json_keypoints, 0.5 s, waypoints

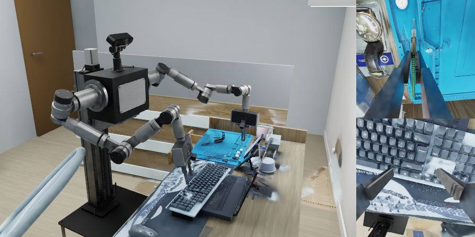R 598 -171 103, 20 6 -98, 27 -96 -1, 67. L 623 472 47, 0 0 -100, -100 1 0, 7. Base. Camera 1158 -1223 809, -47 81 -34, 86 50 0
{"right": {"points": [573.7, -178.5, 219.9, 586.3, -129.1, 102.9, 610.1, -212.4, 102.4]}, "left": {"points": [622.8, 471.3, 166.8, 609.7, 471.8, 46.7, 636.7, 471.4, 46.8]}, "base": [0.0, 0.0, 0.000]}

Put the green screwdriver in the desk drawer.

{"right": {"points": [573.7, -178.1, 219.8, 586.2, -128.7, 102.8, 610.1, -212.2, 102.4]}, "left": {"points": [617.6, 449.8, 173.9, 609.3, 450.6, 53.8, 629.3, 450.8, 54.1]}, "base": [0.0, 0.0, 0.001]}
